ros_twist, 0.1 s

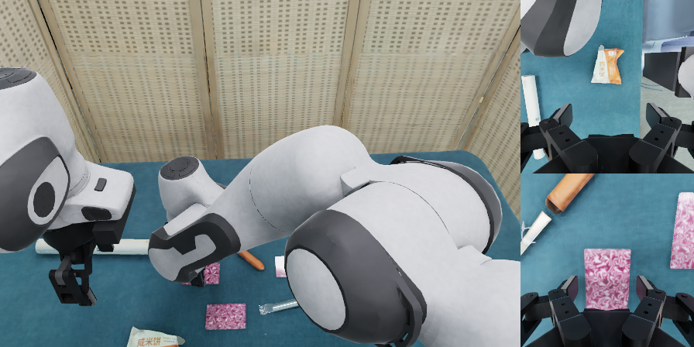R 504 159 26, 0 -1 -100, -100 -6 0, 68. L 323 259 306, -4 -1 -100, -100 -3 4, 85. Camera 17 1 835, 70 3 -71, 3 -100 -1

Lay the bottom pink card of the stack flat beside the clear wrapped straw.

right_twist: {linear: {x: -0.003, y: 0.008, z: -0.017}, angular: {x: 0.00, y: 0.00, z: 0.00}}
right_gripper: {position: 0.068}
left_twist: {linear: {x: 0.000, y: 0.000, z: 0.000}, angular: {x: 0.00, y: 0.00, z: 0.00}}
left_gripper: {position: 0.085}
